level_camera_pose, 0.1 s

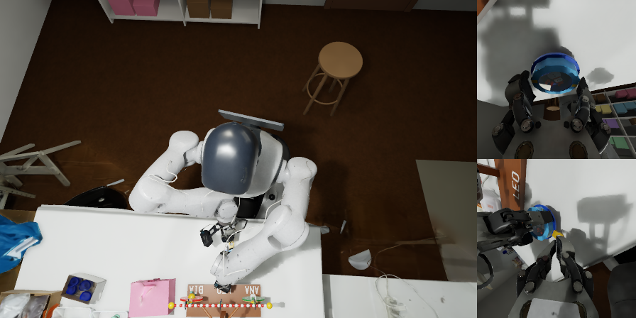R -46 1273 31, 3 81 -58, -38 55 74, 0. L -29 1295 -41, 7 99 13, -89 0 45, 85. Camera 1340, 0 95 32, 100 0 0
R488818258503581442462555574000 L493824240507599513411500545085

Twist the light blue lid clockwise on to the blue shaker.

R489818257503581442462555574000 L492823239506599512410500545044
